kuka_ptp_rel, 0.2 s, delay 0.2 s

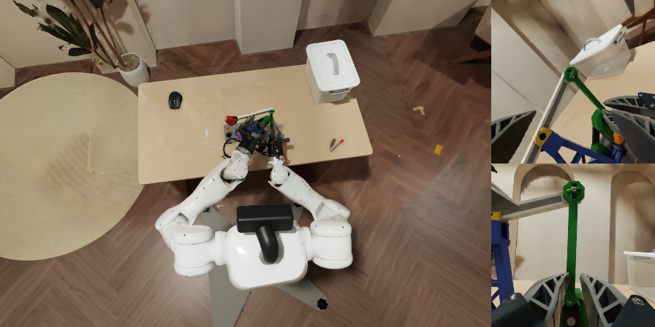R joints -69 -68 32 -69 20 -34 -42, 565 -98 137, 97 8 24, 8 -100 3, 20. L joints 69 -62 -41 -107 4 27 6, 519 -34 213, 85 -49 -19, -49 -61 -62, 85. Camera -32 48 1280, 33 -1 -94, -5 -100 0

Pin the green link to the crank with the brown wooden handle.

R: PTP_REL {A1 -2.78, A2 2.05, A3 -0.47, A4 -2.96, A5 -1.69, A6 -0.27, A7 -1.81}
R: GRIP(20.3)
L: GRIP(85.4)
